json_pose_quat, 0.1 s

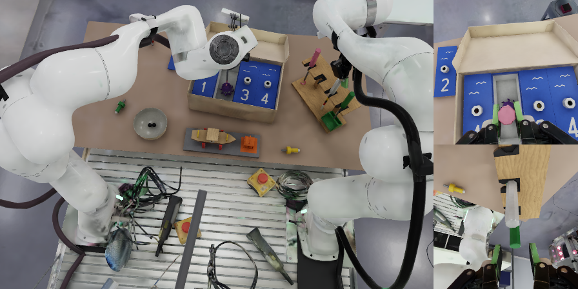R 364 -416 262, -42 -25 -87, 54 -84 -2, 41. L 443 -27 241, 56 -3 -83, -9 -100 -2, 19. Camera -248 -25 1162, 37 1 -93, 8 -100 1
{"right": {"position": [0.364, -0.416, 0.262], "rotation": [0.062, 0.927, 0.277, -0.246], "gripper": 0.041}, "left": {"position": [0.443, -0.027, 0.241], "rotation": [0.002, 0.954, -0.046, 0.295], "gripper": 0.019}}

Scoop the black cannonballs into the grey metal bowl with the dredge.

{"right": {"gripper": 0.040}, "left": {"position": [0.444, -0.027, 0.234], "gripper": 0.000}}
